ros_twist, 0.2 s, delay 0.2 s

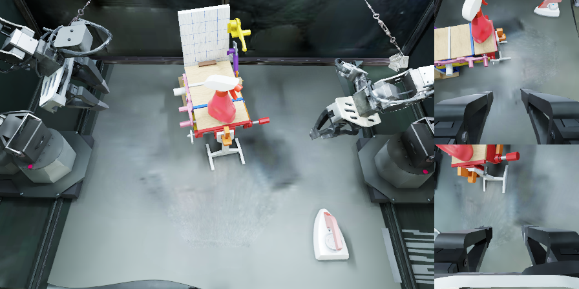R -6 -217 195, 7 59 -80, 32 -77 -55, 36. L 0 243 309, 6 -62 -78, -100 -6 -3, 34. Camera -428 0 810, 54 2 -84, 2 -100 -1

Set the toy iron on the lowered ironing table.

right_twist: {linear: {x: -0.191, y: -0.050, z: -0.053}, angular: {x: -0.36, y: -0.25, z: -0.34}}
right_gripper: {position: 0.037}
left_twist: {linear: {x: -0.001, y: -0.002, z: -0.003}, angular: {x: 0.00, y: -0.01, z: 0.02}}
left_gripper: {position: 0.035}
